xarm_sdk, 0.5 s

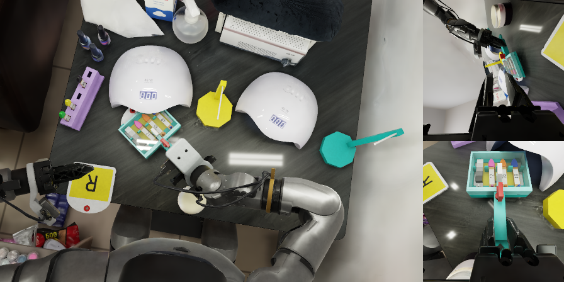R 217 26 38, 35 49 -80, 81 -59 0, 18. L 155 200 124, 38 -89 -25, 7 30 -95, 20. Camera 146 30 859, 15 -9 -99, 17 -98 11
right.set_servo_cartesian([216.5, 25.9, 38.1, -179.7, -37.0, 53.9])
right.set_gripper_position(187)
left.set_servo_cartesian([155.3, 200.4, 124.4, -104.6, 10.3, -159.6])
left.set_gripper_position(205)

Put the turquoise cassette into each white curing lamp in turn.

right.set_servo_cartesian([209.2, 6.4, 43.3, -177.6, -39.5, 75.5])
right.set_gripper_position(0)
left.set_servo_cartesian([155.4, 200.3, 124.6, -104.5, 10.3, -159.6])
left.set_gripper_position(207)
